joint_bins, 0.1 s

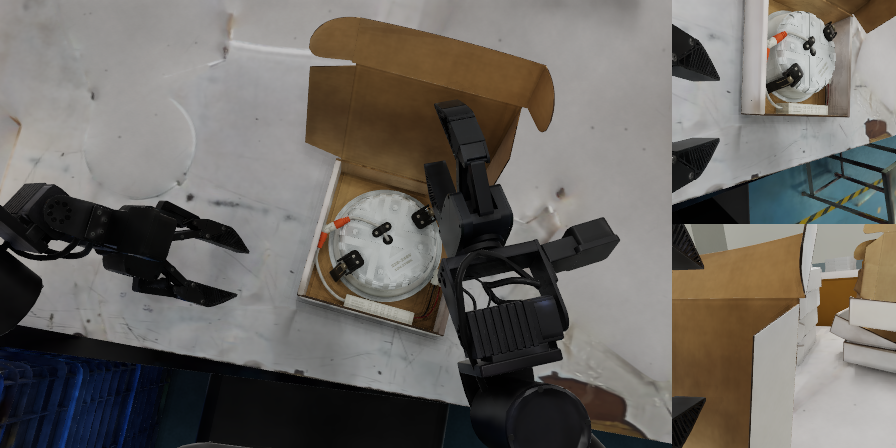R joints 6 -33 43 -125 -107 -27 -20, 435 -45 225, 85 41 -34, -34 -8 -94, 103. L joints 23 45 -6 -114 -7 4 -66, 234 163 96, -3 -69 -72, -100 3 1, 52. Camera 176 14 921, 17 4 -98, 21 -98 0

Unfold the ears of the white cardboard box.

132 121 123 124 121 130 132 255 128 128 128 128 128 128 128 127
